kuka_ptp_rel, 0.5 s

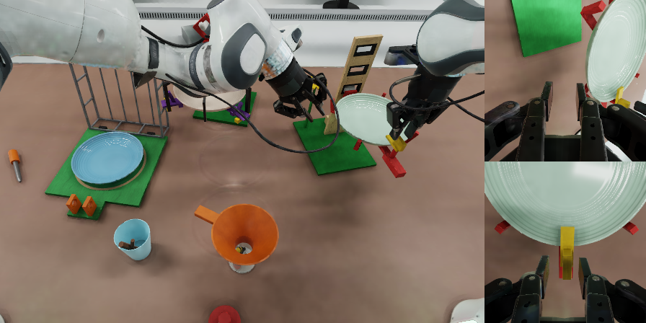R joints -15 -32 34 -149 21 121 -6, 364 -385 241, -1 0 -100, 21 -98 -1, 30. L joints -48 39 -12 -82 -29 152 -38, 443 -201 228, 2 -63 -78, 10 -77 63, 25. Camera -134 6 728, 65 -4 -76, -2 -100 3

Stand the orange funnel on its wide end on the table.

R: PTP_REL {A1 0.06, A2 -0.60, A3 -0.35, A4 0.55, A5 -0.10, A6 -1.15, A7 -0.01}
R: GRIP(29.8)
L: PTP_REL {A1 -4.45, A2 -8.05, A3 6.00, A4 -9.31, A5 4.07, A6 -6.28, A7 -14.47}
L: GRIP(31.7)
